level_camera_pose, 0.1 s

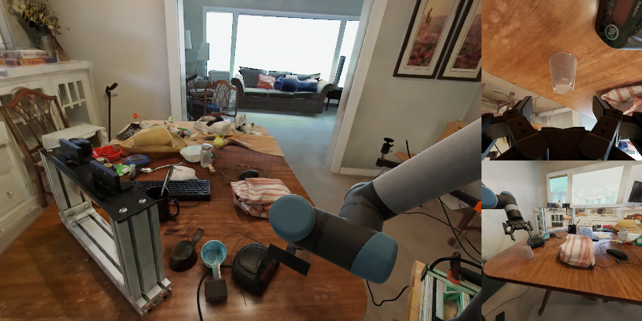R 212 458 473, 38 73 57, -84 0 55, 74. Camera 563, 3 44 90, 100 -8 0
R553615368538573557416500555074

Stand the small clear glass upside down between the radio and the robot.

R551599366530584546416500555074
